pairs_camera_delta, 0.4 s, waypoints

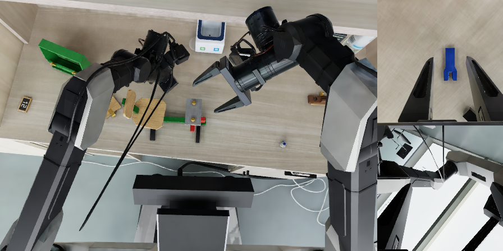R 44 -66 592, -80 40 46, 60 63 49, 82. L -55 -154 848, 34 -5 94, 58 80 -16, 32. Camera 830, 0 -23 -97

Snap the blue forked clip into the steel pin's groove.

R: position x=+0 y=+0 z=+0 grip=-1 | L: position x=-4 y=+10 z=+28 rotation rx=-0.7 ry=-0.4 rz=+0.1 grip=+1
